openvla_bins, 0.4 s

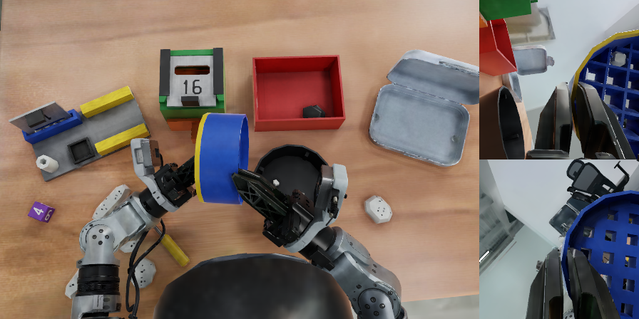R 0 23 484, -76 -63 -16, 13 -39 91, 5. L -35 -11 599, 77 -62 -14, -15 4 -99, 6. Camera 689, 0 -25 -97

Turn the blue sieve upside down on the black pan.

128 129 128 128 129 127 0 127 128 127 128 128 127 73
